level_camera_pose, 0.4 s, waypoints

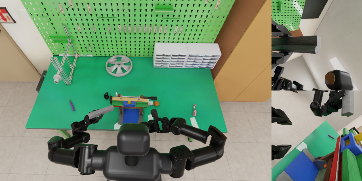R 18 1241 462, -87 46 16, 43 56 71, 53. L -254 1063 497, 72 -67 18, 48 29 -83, 37. Camera 1428, 0 84 54, 100 0 0
R505810366413546516543556571053 L436766374572433518548529417037

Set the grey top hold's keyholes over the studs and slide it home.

R502804366413546518540545580054 L439762374550421535557500418024
